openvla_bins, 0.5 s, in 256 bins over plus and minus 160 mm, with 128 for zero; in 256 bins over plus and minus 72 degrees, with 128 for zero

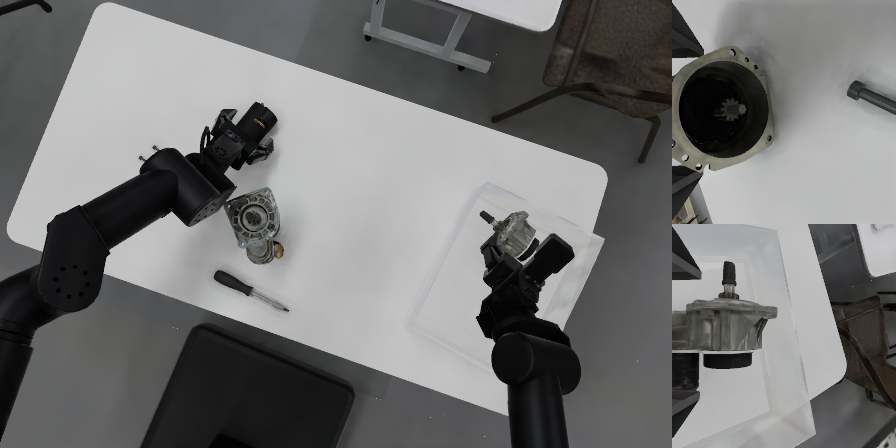R 343 64 1042, 34 -36 87, 78 63 -4, 88. L -179 -204 1147, 25 -51 82, -77 -62 -14, 88. Camera 1156, 0 -10 -99

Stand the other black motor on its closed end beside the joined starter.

128 128 128 128 128 128 211 128 128 128 128 128 128 85
